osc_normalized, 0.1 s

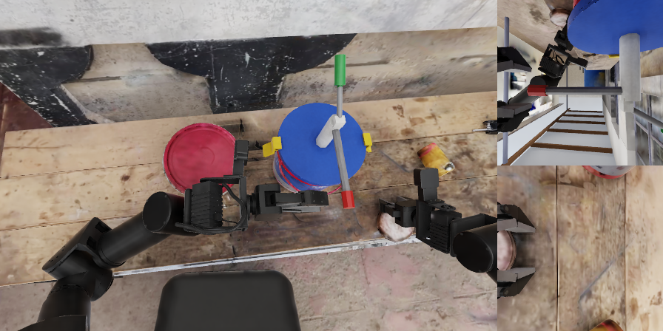R 334 -464 18, 47 6 -88, 11 -99 0, 49. L 278 -171 287, 2 -100 -1, 1 -1 100, 43. Camera 151 -4 865, 33 -6 -94, -2 -100 5

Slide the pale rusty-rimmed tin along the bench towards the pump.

[0.012, 0.006, 0.003, 0.000, 0.000, 0.000, 0.06, -0.001, 0.002, -0.001, 0.000, 0.000, 0.000, 0.16]
